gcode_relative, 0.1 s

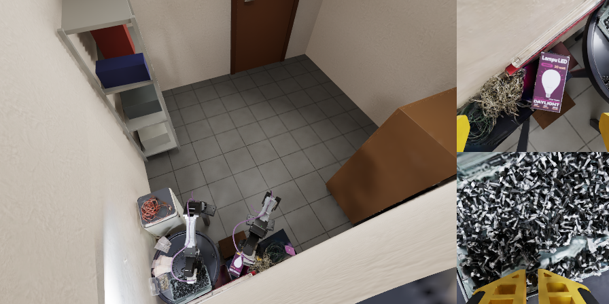R 430 -132 56, 39 15 -91, 26 -96 -5, 5. L 281 172 297, 46 0 -89, -1 -100 0, 93. Camera 448 92 1635, -52 -13 -85, -24 97 0

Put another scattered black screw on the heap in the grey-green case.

T1 G91 G1 X0.4 Y1.8 Z-4.6 A0.2 B-0.3 C0.4 S0.0
